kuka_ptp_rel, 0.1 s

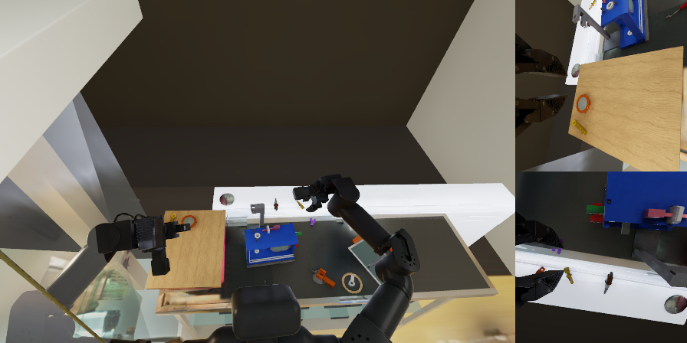R joints -88 -49 76 -85 3 22 80, 606 -248 211, 28 14 -95, 93 19 30, 37. L joints -115 84 -88 -120 -17 -46 -67, 435 279 314, 57 -16 -81, -1 98 -20, 31. Camera -85 24 1179, 68 -4 -73, -3 -100 2

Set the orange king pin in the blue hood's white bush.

R: PTP_REL {A1 -0.15, A2 0.70, A3 2.13, A4 2.46, A5 3.98, A6 -3.16, A7 -2.55}
R: GRIP(41.6)
L: GRIP(31.1)
